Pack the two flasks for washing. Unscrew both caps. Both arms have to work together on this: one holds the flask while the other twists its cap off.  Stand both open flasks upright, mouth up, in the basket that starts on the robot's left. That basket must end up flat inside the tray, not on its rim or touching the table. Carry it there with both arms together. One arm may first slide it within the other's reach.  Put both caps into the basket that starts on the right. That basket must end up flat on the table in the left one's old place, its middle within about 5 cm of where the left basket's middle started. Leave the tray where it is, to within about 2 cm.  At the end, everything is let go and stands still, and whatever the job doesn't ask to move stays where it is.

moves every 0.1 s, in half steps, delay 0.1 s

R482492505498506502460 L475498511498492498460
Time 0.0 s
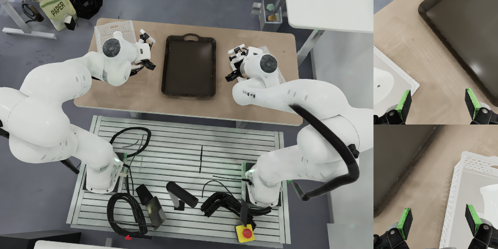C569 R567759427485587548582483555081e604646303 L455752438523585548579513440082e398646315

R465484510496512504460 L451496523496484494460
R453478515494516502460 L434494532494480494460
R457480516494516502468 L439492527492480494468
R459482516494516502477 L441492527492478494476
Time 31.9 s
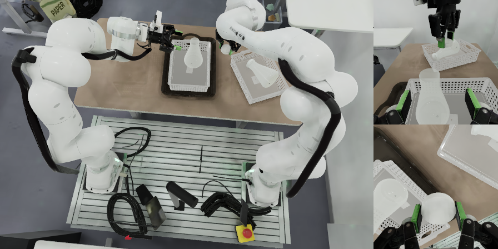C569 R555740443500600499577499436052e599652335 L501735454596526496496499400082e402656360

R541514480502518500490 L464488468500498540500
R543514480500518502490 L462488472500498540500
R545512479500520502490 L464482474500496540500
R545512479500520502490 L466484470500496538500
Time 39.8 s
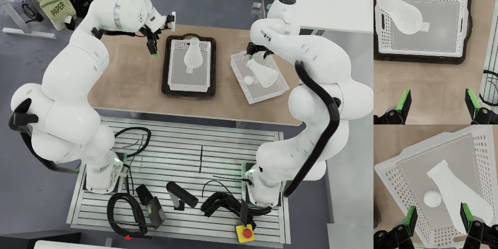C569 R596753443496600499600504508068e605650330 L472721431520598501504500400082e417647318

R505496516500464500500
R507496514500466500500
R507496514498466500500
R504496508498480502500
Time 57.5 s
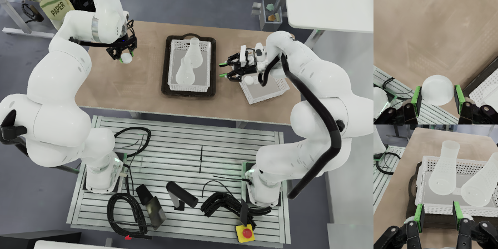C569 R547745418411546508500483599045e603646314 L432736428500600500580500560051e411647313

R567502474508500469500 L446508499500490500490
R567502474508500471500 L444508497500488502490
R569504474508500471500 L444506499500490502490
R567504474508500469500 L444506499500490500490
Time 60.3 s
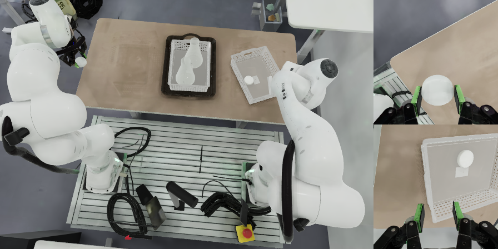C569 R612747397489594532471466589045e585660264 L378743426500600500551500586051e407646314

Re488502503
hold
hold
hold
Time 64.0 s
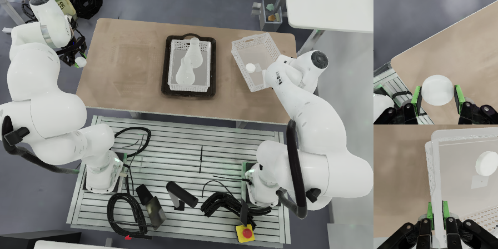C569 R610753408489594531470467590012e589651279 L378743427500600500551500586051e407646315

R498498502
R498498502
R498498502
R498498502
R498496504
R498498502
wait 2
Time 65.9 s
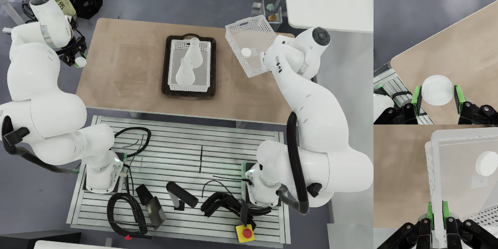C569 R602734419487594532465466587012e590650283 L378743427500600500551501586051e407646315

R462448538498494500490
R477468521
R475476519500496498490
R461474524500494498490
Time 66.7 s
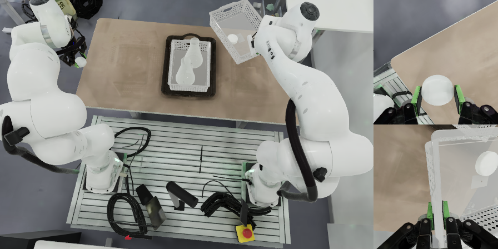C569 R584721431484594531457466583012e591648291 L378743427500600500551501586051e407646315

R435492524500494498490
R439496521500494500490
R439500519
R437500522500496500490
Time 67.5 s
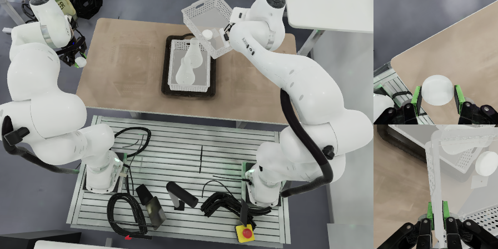C569 R556720439481594529449466579012e594647304 L378743427500600500551501586051e407646315

R437500522500494500490
R437498522500494500490
R435500520500496498490
R435500520500496498490
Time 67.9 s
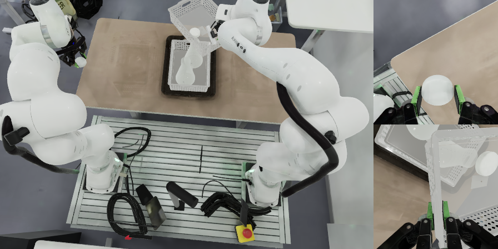C569 R541720443480594528445466577012e595647312 L378743427500600500551501586051e407646315

R437500520500494498490
R437498520500494500490
R437498518500496500490
R435498516500496498490
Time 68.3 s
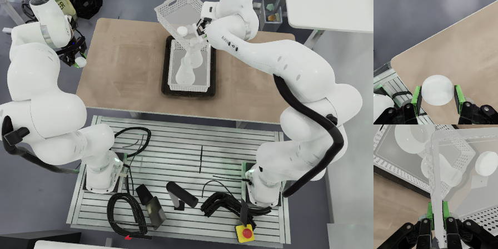C569 R527720446478594527442466574012e596648322 L378743427500600500551501586051e407646315

R435500516500496498490
R435500516500494498490
R437498516
R435498514500496498490
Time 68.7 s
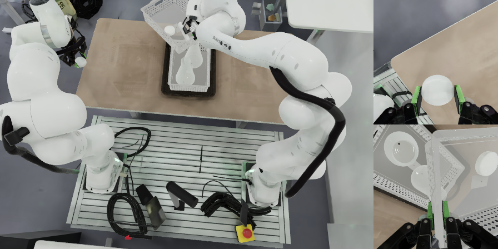C569 R513721448477594526439466571012e596652333 L378743427500600500551501586051e407646315

R435498514500494500490
R437500514
R437498514500496498490
R435498514500494498490
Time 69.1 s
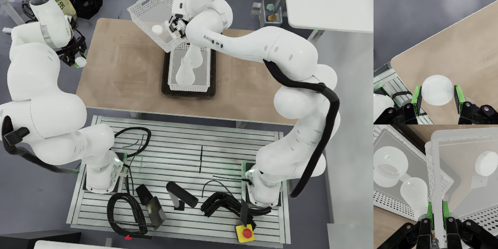C569 R498721450476594524436466569012e593657343 L378743427500600500551501586051e407646315

R433498514500496498490
R437498516502496498490e456538537
R435502512
R435506512500496498490
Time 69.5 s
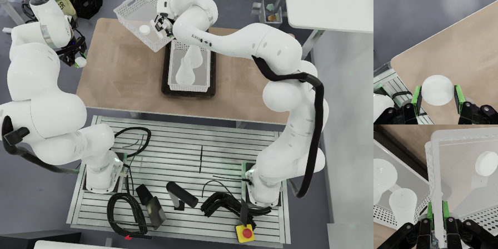C569 R483721452475594523433466566012e585664352 L378743427500600500551501586051e407646315

R441520513
R443528513500496500490
R446534507
R450538505
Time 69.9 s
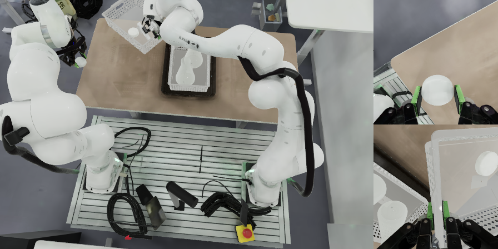C569 R470726453475594522431466564012e576674358 L378743427500600500551501586051e407646315

R456548504502500498490
R458552504
R462552504
R464552504502500500490
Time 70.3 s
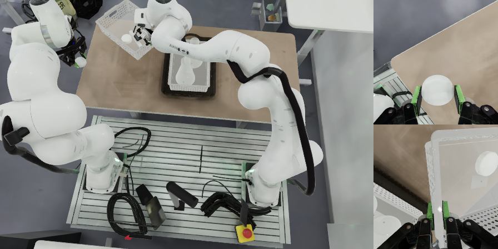C569 R460737452475594522430467563012e569681361 L378743427500600500551501586051e407646315

R462554502 L509504524500498500490
R462554502 L517508547
R462552502502498500490 L524512565500496500490
R462552502 L522512563
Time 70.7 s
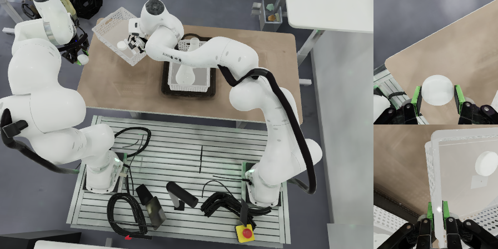C569 R452749451474594521429467562012e563689363 L380744433500600500550501587051e406646320

R462554502 L519508559
R460554502 L521508559500498500490
R462554502 L521510559
R468554504 L521510561500496500490
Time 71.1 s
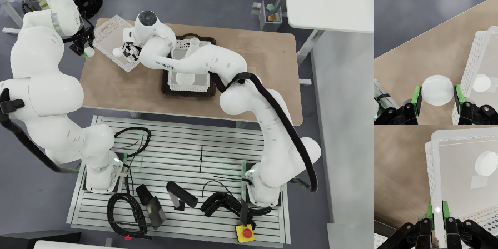C569 R443761450474594521428466561012e556700363 L385746445500600499548501587051e402646332

R484554505 L521508561
R492552506 L521510561
R500526508502500500532 L521510561500496500490
R504508504500500498531 L521510559
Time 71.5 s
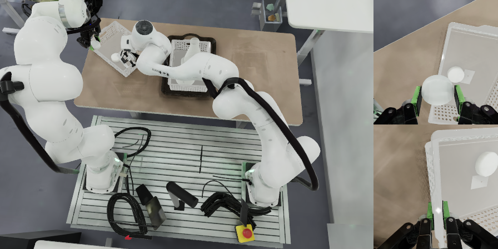C569 R439771450474594522429466561013e551708362 L390748458500600500546500589051e399649343

R506508502500500498530 L519508559
R502502504500500498522 L521508557500498502490
R502502502500500498514 L512504535
R504502502500500498506e498498498 L512504529
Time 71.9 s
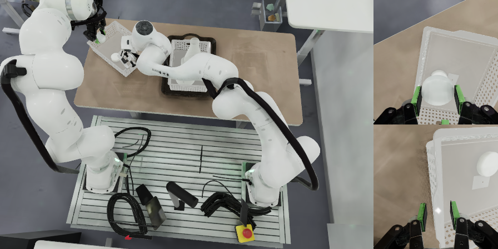C569 R439772450474594521428466561040e551709362 L394751469500600500545500589051e397653354

R504502502 L510502529500498500490
R504502502 L514506537
R504502502 L509506524
R504502502 L505500516
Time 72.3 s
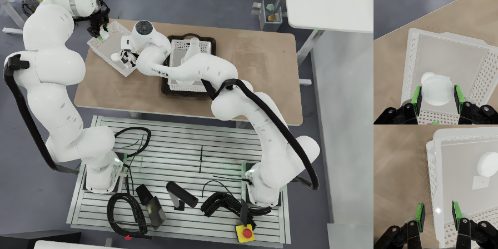C569 R439772450474594521428466561044e551709362 L397752476500600500544500590051e397656360

R504502502 L505498514500498500490
R504502502 L507502518
R504502502 L505504516
R504502502 L505500514
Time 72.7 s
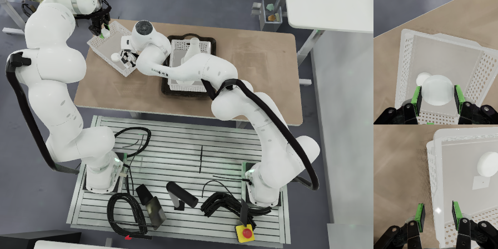C569 R439772450474594521428466561044e551709362 L398752479500600500543500590051e396657362

R504502502 L505500514
L505502514
L503502510
hold
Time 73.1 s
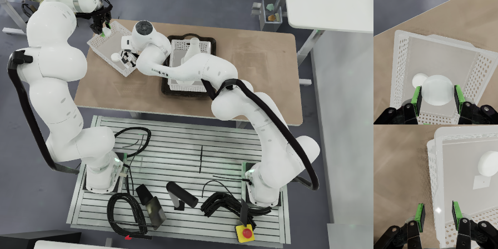C569 R439772450474594521428467561044e551709362 L398753481500600500543500590051e396659365

hold
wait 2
R508472494 L507522512
R515446487 L513544523
R521428479 L511560521
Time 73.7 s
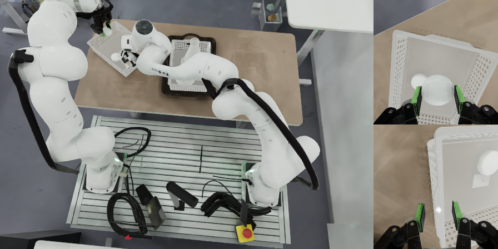C569 R440769450475594522428467561044e552706362 L399755483500600499543501590051e396660366

R523436475 L503554510
R519452477 L496538500
R520452473 L500540500
R524448465 L502550502
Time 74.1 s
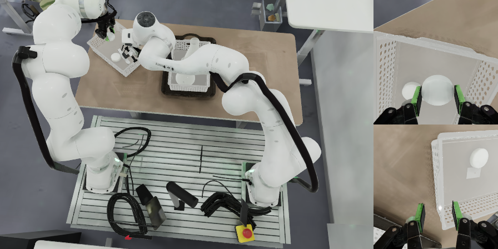C569 R445755445475594522428467561044e559691361 L400766484500600499543501590051e396663371

R526450462 L500550502
R526450464 L498544502
R524452465 L500542502
R522454465 L500542502
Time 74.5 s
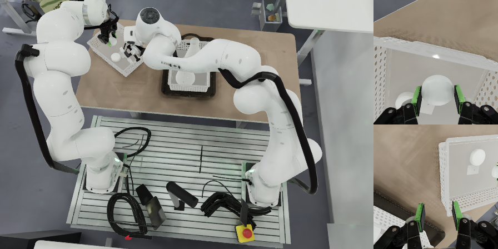C569 R450744438475594522428467561044e566679357 L400775484500600499543501590051e395665374

R522454465 L500538502
R522456467 L498528500
R515472479 L500514500500500500517
R504492492 L502506502500500500517
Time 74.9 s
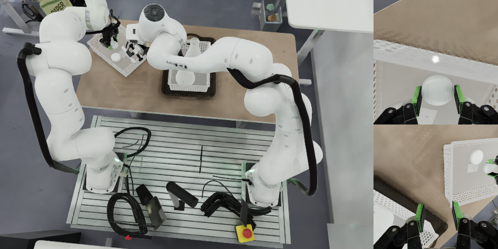C569 R455734432475594522428467561044e572670352 L400782484500600499543501590051e395667376

R494506500 L502504502500500500517
R494504502 L500502502500500500511
R496496502
R496498500
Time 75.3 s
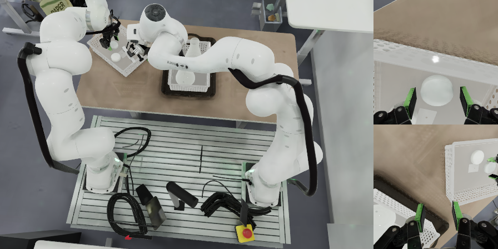C569 R456734431475594522428467561044e572669351 L400783484500600499543501590068e395668376

hold
hold
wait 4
L500472500
L500444500
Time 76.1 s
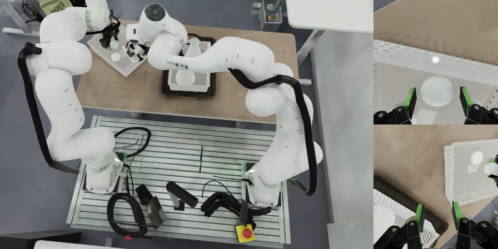C569 R455734431475594521428467561044e572670351 L400782485500600499543501590068e395667376

L502422498
L502426496
L502442498
L502444498
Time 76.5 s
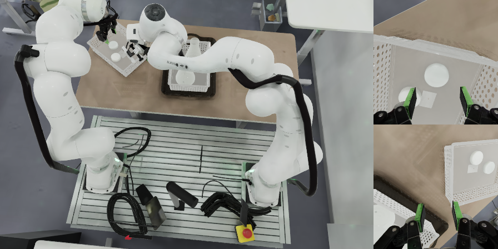C569 R455734431475594522428467561044e572670351 L400768485499600499543501590068e396664372

L502444498
L502450498
L502462498
L502480498
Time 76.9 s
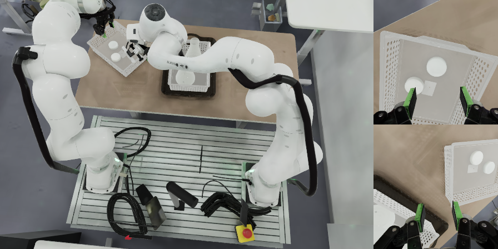C569 R455734431475594522428467561044e572670351 L400757485500600499543501590068e397662369

L500482498
L500480498
L502478498
L502482496
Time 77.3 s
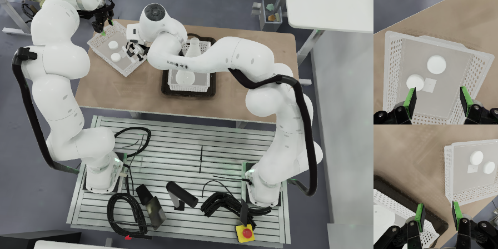C569 R455734431475594522428467561044e572670351 L400753485500600499543501590068e397661368

L502486498
L500486498
L502482498
L502486498
